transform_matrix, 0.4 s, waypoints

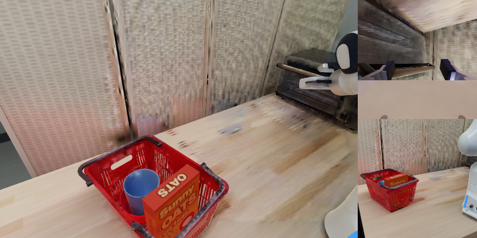R 346 -375 181, 73 -50 -48, 58 82 2, 81. Camera 8 477 502, 72 -45 -53, -54 -84 -2
matrix: -0.377 0.576 0.726 0.346 0.291 0.817 -0.497 -0.375 -0.879 0.024 -0.476 0.181; gripper: 0.081

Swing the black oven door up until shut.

matrix: -0.378 0.592 0.712 0.344 0.278 0.806 -0.523 -0.404 -0.883 0.001 -0.470 0.184; gripper: 0.082
